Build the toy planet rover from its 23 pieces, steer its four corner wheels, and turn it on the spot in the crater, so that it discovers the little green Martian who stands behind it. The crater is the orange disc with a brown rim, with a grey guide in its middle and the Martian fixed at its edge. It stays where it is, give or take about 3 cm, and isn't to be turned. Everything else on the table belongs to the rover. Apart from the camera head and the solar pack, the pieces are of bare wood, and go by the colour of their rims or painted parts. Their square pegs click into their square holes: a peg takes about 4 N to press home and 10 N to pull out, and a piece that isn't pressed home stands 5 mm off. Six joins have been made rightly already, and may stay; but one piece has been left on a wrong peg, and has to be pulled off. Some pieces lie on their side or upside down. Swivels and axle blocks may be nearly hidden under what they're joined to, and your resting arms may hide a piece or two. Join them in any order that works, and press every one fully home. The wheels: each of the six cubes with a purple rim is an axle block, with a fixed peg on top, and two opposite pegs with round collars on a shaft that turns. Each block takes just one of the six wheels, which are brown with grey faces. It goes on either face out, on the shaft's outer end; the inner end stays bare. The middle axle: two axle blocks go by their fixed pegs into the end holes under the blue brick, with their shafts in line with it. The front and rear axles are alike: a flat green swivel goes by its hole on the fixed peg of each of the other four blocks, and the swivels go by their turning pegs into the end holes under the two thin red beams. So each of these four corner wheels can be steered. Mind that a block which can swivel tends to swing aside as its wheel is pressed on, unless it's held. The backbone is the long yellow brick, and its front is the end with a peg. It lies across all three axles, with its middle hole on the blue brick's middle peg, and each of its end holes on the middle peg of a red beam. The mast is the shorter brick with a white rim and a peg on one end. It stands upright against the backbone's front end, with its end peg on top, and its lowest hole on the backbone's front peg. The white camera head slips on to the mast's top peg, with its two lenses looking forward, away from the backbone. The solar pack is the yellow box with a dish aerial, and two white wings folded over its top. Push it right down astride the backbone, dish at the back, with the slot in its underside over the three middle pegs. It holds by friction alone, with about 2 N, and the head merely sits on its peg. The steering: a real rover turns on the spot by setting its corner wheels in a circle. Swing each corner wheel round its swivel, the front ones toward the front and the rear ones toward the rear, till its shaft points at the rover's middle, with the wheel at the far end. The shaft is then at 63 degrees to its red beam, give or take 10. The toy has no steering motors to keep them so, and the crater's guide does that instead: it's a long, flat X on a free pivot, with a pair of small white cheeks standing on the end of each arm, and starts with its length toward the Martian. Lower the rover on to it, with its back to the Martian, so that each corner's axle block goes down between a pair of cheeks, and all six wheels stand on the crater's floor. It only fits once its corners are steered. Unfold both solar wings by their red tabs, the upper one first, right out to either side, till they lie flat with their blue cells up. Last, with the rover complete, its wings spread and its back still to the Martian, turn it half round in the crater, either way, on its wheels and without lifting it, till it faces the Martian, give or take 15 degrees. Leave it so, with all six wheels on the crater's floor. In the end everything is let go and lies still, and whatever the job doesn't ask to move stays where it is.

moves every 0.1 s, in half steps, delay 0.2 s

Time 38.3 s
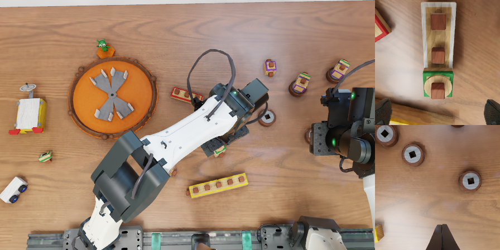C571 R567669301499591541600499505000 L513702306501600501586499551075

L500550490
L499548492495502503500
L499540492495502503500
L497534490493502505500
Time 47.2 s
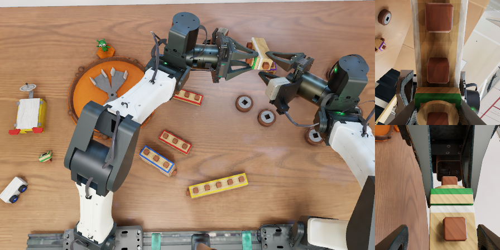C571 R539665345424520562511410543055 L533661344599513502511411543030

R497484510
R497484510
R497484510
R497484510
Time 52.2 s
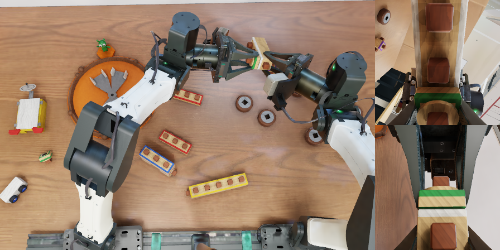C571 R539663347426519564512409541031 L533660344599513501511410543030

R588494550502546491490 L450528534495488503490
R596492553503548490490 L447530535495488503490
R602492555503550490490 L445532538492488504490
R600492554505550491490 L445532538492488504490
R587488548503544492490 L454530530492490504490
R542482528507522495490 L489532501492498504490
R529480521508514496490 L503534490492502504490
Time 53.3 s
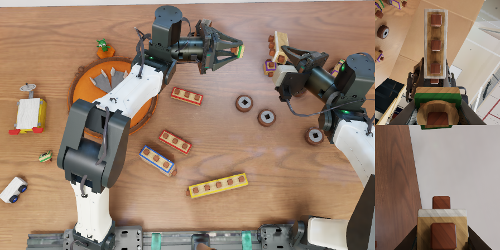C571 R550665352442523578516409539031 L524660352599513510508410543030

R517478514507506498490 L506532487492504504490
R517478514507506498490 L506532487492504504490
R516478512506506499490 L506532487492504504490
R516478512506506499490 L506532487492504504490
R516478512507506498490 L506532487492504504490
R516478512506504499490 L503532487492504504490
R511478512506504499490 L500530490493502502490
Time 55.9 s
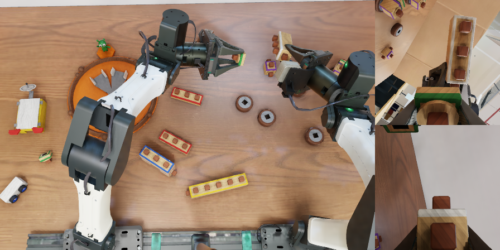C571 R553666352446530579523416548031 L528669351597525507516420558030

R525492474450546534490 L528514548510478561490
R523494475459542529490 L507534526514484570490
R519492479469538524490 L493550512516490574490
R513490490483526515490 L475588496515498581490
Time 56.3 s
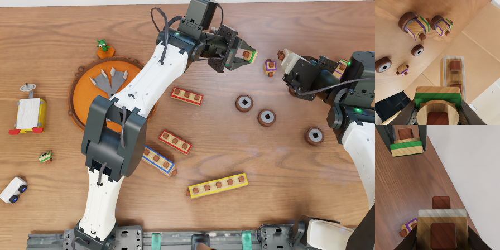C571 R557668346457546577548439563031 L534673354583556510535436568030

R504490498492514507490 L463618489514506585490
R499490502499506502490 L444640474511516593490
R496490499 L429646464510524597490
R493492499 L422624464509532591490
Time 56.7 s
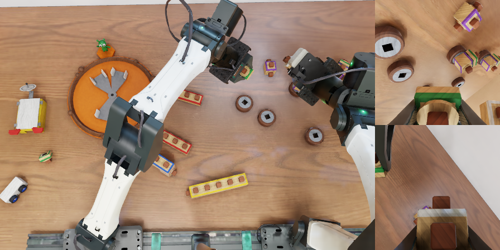C571 R559667345462550578558447562031 L530692346551586503561461568030

R493492499 L421600468510538584490
R493492499 L437574489513530561490
R494492498 L452558506515524542490
R496494499 L464540510512514527490
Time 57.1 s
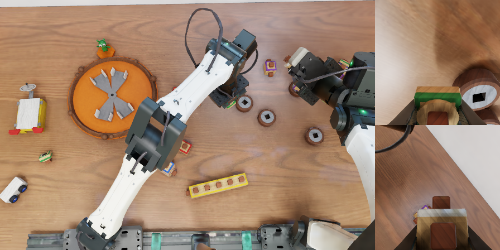C571 R559667345463550578558447562031 L520713337511599495582494557030

L471538508508510519490
L476528504504506514490
L479520501501504511490
L483510502503504510490
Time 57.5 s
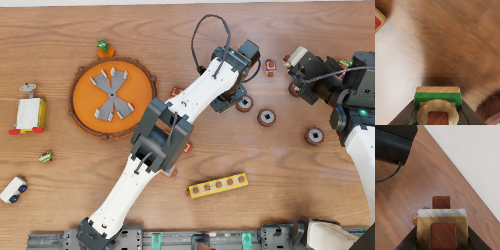C571 R558666345463550578558447561031 L518718337504600498585498552030

L485508503503504510490
L485508503503504510490
L485508503503502510490
L488506503502502507490
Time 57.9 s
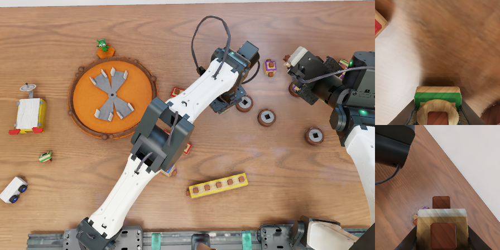C571 R558666345463550578558447561031 L518718337502600498586499552030

L492502501
L493500499
L497500498
hold
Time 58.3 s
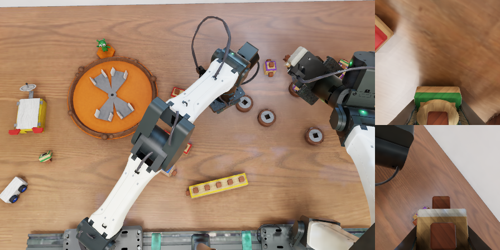C571 R558666345463550578558447561031 L516719338500600499586500551030

hold
L498506499
L498510499
L497510498
L498510496
L498510496
L498510496
L498510496
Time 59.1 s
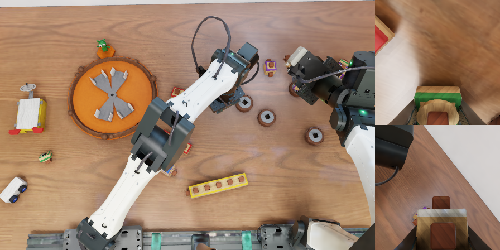C571 R558666345463550578558447561031 L516719338500600500586500551030

L498510496
L498510496
L497510498
L498506499
L498502499
L501500498
L502496501501500498490
L503496502
L503496500
L501496498500500500524
L500496500500500500524
L502496501501500498520
L503496502
L503496500
L502494501
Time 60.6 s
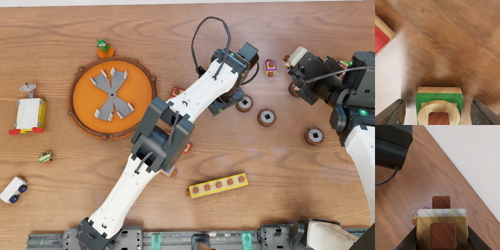C571 R558666345463550578558447561031 L516719338499600499586501551053

L502480501
L502464501
L509440505501498493500
L517414511501494483500
L544396528502484456500
L556388532495474432500
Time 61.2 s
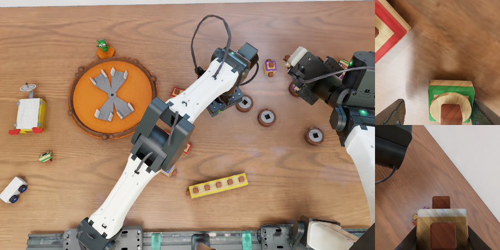C571 R558666345463550578558447561031 L515715337498600497586503551053

L562356541488466409500
L570322547484462391500
R479506501505488507490 L560294534479470384500
R456514504508476512490 L550286517474480382500
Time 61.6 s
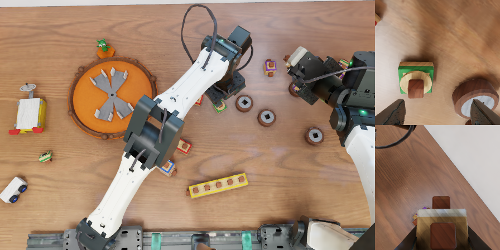C571 R558666345463550578558447561031 L522704344532595497575477562053

R425528494512458520490 L534304499475492399500
R402556479507442526490 L521324486476500415500
R403564461500442526490 L516368480483504441500
R413558452497444523490 L515402478490504461500
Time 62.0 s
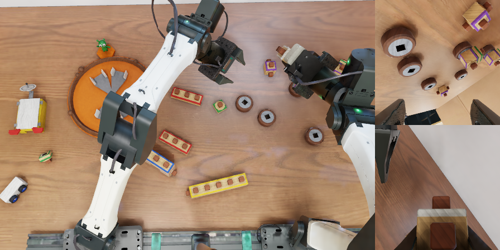C571 R551665348448537577552442563031 L526682350573568496549452572053

R444538458496462518490 L509426482494504475500
R466530468496476512490 L506434487498502483500
R483526476494488508490 L503436490501502486500
R489528481492492504490 L503436492501502486500
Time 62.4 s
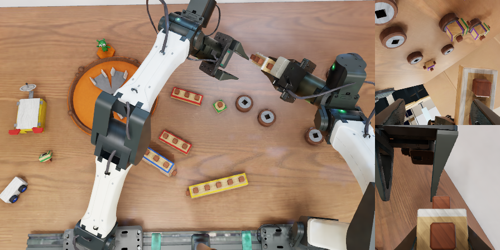C571 R541668345431530565543444571031 L528678348580560491545451575053

R491530483492494504490 L501444496503500487500
R492530484492496504490 L498456499503500492500
R496526486493496502490 L499476502
R498514493 L499494504
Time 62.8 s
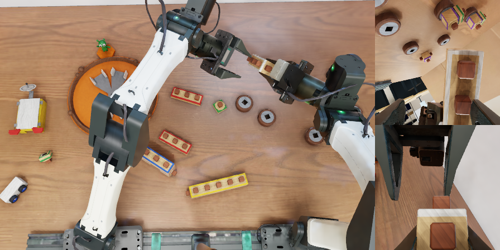C571 R540670343428530563541445573031 L528671347583555491542448574053

R500504497
hold
L500502503
L500506503
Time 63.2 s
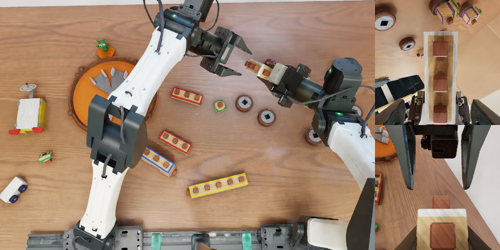C571 R539672342427530562541447574031 L528669347584554491542447574053

L499508502
L499508502
L499508502
L499508502
L500508503
L500508503
L500508503
L499508502
L499508502
L499508502
L499508502
L500508500
L500506500
L510512500
L520518498498500499500
L534528496
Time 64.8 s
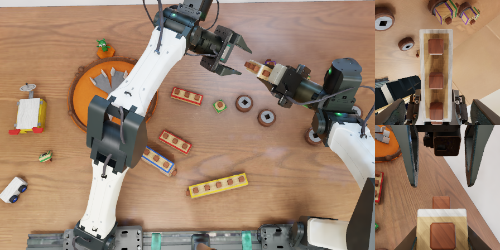C571 R539672342427530562541447574031 L528669347583555492542447574053

L544540489493500499500
L551554481489500501500
L553560478488500503500
L543556481486500504500
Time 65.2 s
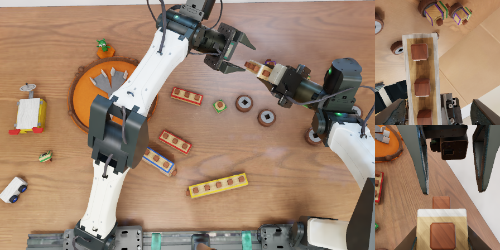C571 R539672342427530562541447574031 L533670349585552495540442571053

L535548482486498504500
L526536483489500504500
L516526487490500503500
L509522489492500504500
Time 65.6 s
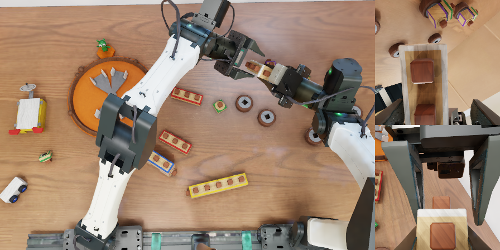C571 R540672343428531562541447574031 L538674348585553494540444572053

L509522489493500502500
L509518489493500502500
L506518489493500502500
L506518489493500502500
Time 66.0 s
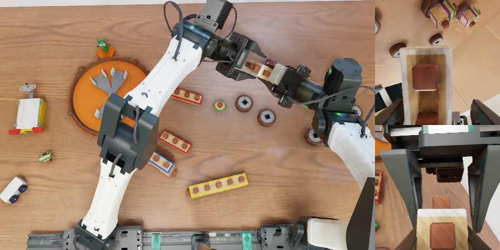C571 R540672343428531562541447574031 L538675348584553493540445573053

L505516491
L504512495
L501504498
hold
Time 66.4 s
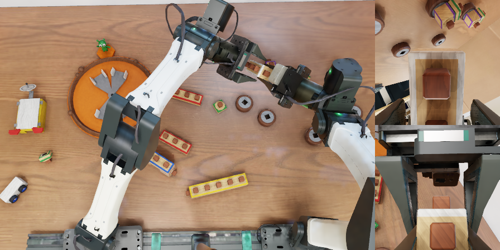C571 R540672342428531562541447574031 L539677346584554492541448575053

hold
hold
hold
L500498500501500498460
L500498500501500498460
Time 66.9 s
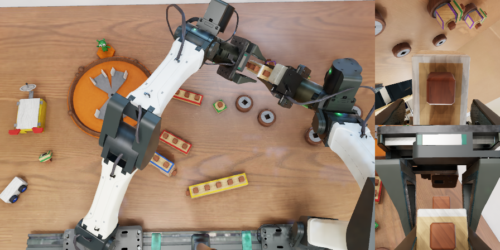C571 R540672342428531562541447574031 L539677346584554492541448575053

L498498499500500500469
L498498499500500500470
L498498499500500500470
L498498499500500500470
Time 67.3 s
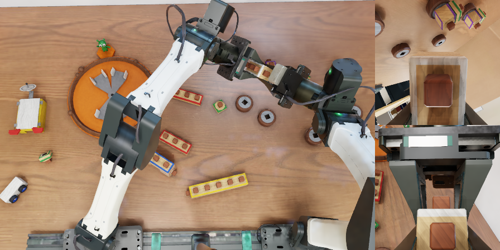C571 R540672342428531562541447574031 L539678347584553492541447575031

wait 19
R502498501500502500516
R502498501500502500516
R502498501500502500514
L503490502
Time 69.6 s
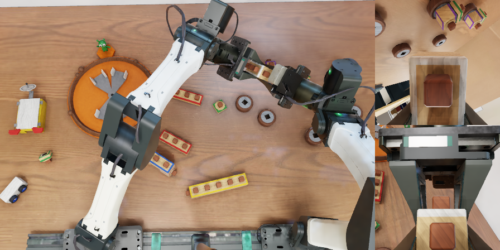C571 R540672343427530562541447574045 L539679346584554491541448575031

L503488502
L503488502
R512498492 L503490502
R522494482 L503488502
R539486467 L503490502
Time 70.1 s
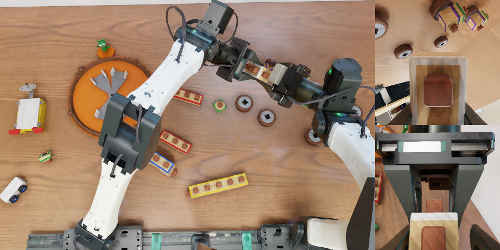C571 R540672342427530562541448575046 L539679346584554491541449575031

R555482457 L503490502
R548484456504496498500 L503490502
R537488460507494498500 L502492501
R518496474506492499500 L480484502502500501490
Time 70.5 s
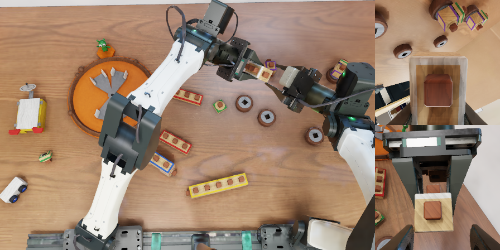C571 R547668337429532563544449574046 L539678346584554492541448575031

R508500483506492499500 L460474502
R503504490503494500500 L458482482509504515490
R503504492 L455490470516506525490
R505504494 L473526438528512548490
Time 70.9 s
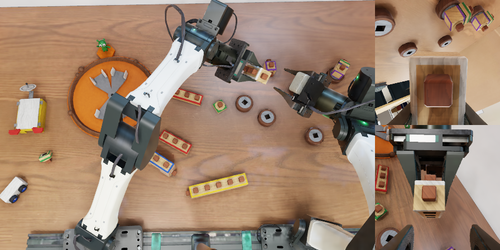C571 R549667335428531562541447574046 L536679344581557489544453577031

R505504494 L490568410535518569490
R504504495 L485604384539524587490
R500504497 L469620378544528596490
R500504497 L433604398551532599490
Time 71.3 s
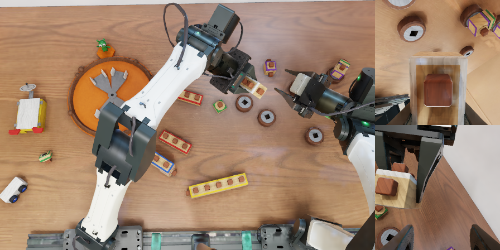C571 R549667334428531562541447574046 L535683329561578491563458566031

R500504497 L409580415559534600490
R500506497 L401564447559536590490
R500504500 L400558469558534582490
R500504500 L413576497544526563490
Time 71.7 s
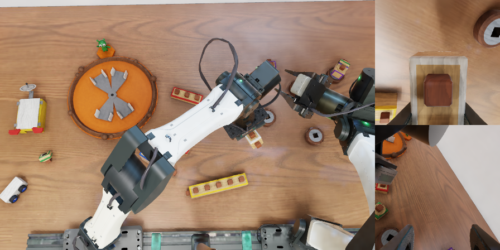C571 R549667334427530562541446574046 L529696309519598503589481542031

R500504500 L425590514534518547490
R500504500 L445590525524510531490
R500504500 L451590517513504526490
R500504500 L460582509507502521490
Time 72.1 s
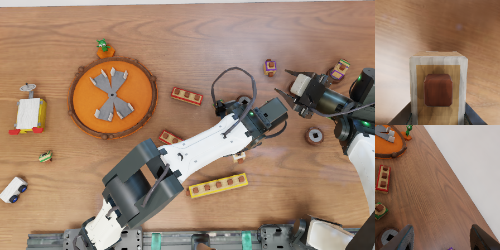C571 R549667334427530562541446574046 L522706307500598520596494529031

R500504500 L462580500502502520490
R500504500 L462564496498502519490
L467550497498502519490
L468544498499500517490
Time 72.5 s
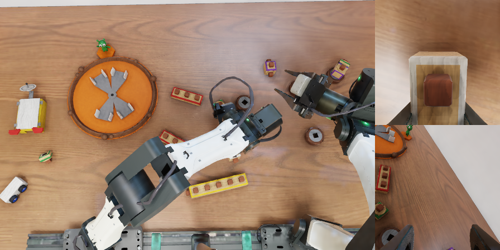C571 R549667334427530562541447574046 L521712309498597523596495528031

L468542498499500517490
L468540498500500516490
L470540496500500516490
L474534497499500514490
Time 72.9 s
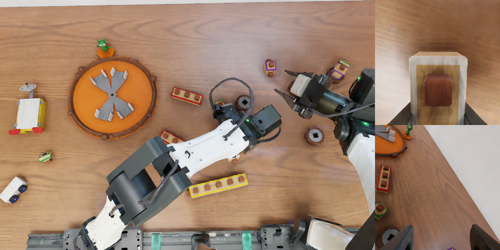C571 R549667334427531562541447574046 L520713309497597523596496528031

L483520499498500509490
L492508501
L494502501
L494502501
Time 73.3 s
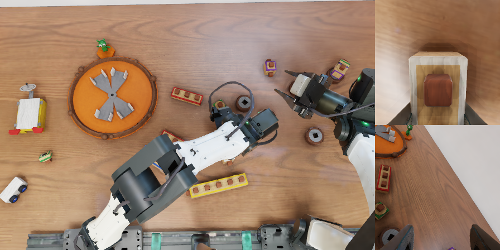C571 R549667334427531562541447574046 L517717308492597523596502528031

L496502499
L496502499
hold
hold
L497502500
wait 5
L497506500
L497512500
L497512500
L496510499
L496510499
L496512499
L496510499
L496510499
L496510499
L496510499
L498508499
L498506499
L498504499
L500502500
hold
hold
L502502501501500498530
L502502501501500498530
L502502501500500500523
L510496500
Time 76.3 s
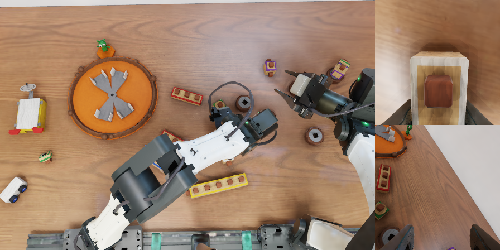C571 R549668334427531562541447574046 L516718308490597522596503528059

L513494500
L512494502
L512480497502502497509
L514466496502502497509
L516438490501502496512
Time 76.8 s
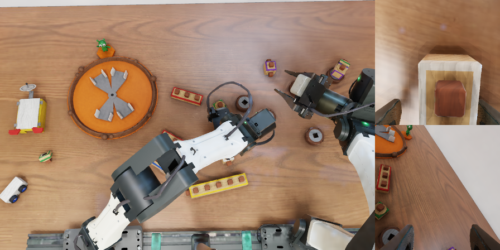C571 R549668334427531562541447574046 L516719308490597522596503528064

L520412488502500494508
R483510522486500499500 L514392498506500489500
R466520547470500499500 L506378512508498486500
R429536579449502490505 L469390542506496487500
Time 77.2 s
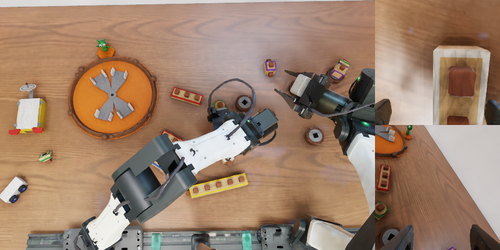C571 R549669334428532561541449575046 L514713306486597519596509527076

R405540598441504481505 L435412566503494490500
R384556592440506470505 L393438584499494492500
R380570581440510460500 L374452582495498493500
R375582554447510451500 L361462563492504494500
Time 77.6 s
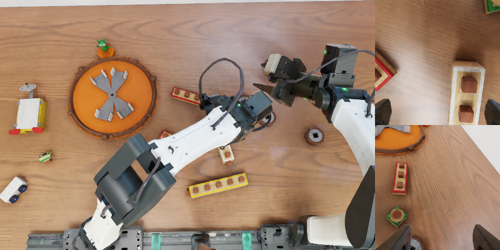C571 R533679345428556541535477591051 L504702315486597519594507534076

R374586540455508444500 L355470551491506495500
R378588513463506437505 L352474536492508494500
R382588498471504434505 L352474526493508492500
R406570490483504441500 L349472513496510492500
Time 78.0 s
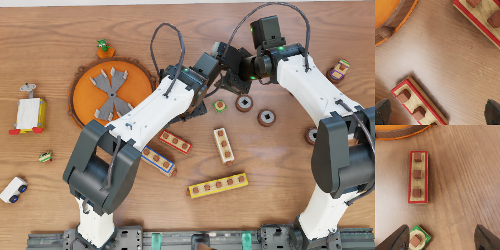C571 R509695348448584514529501596055 L478700326485598512592509539076

R428554491494502449500 L351472507497510490500
R466522504502506468500 L351474492497510490500
R489500517508506483500 L354478481500510490500
R501488518508506493500 L356480465502510488500
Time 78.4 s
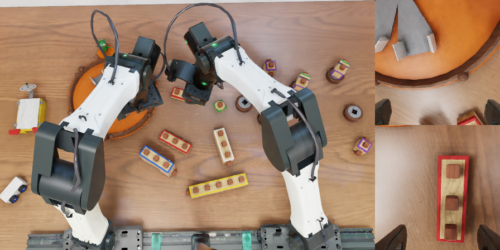C571 R494707342474597502527505596057 L449699329486599506590510543076

R500486516507502498500 L358480457503510490500
R498486512 L365480442505510491500
R497486510 L370482433506510489500
R495488509 L378482419507510491500
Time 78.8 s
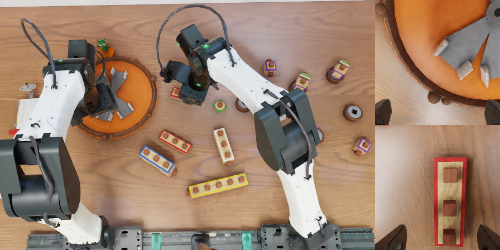C571 R495707343477597505529502596057 L422699321489599503588508547076

R496492505 L384484411509510492500
R500498500 L404496409511512493500
L419506413512514494500
L450520437511514496500
